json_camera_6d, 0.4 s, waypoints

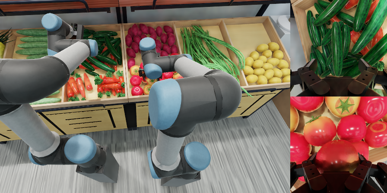R 39 -105 1027, 10 49 87, 98 12 -18, 72. L -396 -341 1011, 5 -6 100, -13 99 6, 85. Camera 1539, 2 -53 -85
{"right": {"position": [0.039, -0.105, 1.027], "rotation": [0.191, -0.864, 0.467, 0.976, 0.118, -0.181], "gripper": 0.072}, "left": {"position": [-0.396, -0.341, 1.011], "rotation": [0.991, 0.128, -0.041, -0.126, 0.990, 0.062], "gripper": 0.085}}

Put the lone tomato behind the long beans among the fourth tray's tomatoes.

{"right": {"position": [0.040, -0.105, 1.030], "rotation": [0.191, -0.863, 0.468, 0.977, 0.119, -0.180], "gripper": 0.085}, "left": {"position": [-0.396, -0.340, 1.011], "rotation": [0.991, 0.132, -0.038, -0.129, 0.990, 0.064], "gripper": 0.085}}
